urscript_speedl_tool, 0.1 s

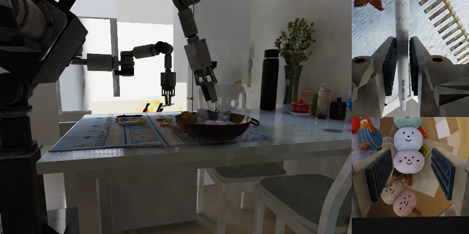R 114 65 745, 32 94 10, 31 0 -95, 36. L -46 153 1336, -1 100 -1, -90 0 43, 11. Camera 214, 0 17 99, 100 0 0

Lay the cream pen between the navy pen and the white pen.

speedl(in_tool([0.000, 0.000, 0.000, 0.00, 0.00, 0.00]), a=5) # right
rq_move(134) # right
speedl(in_tool([-0.001, 0.004, -0.014, 0.00, 0.00, -0.06]), a=5) # left
rq_move(255) # left
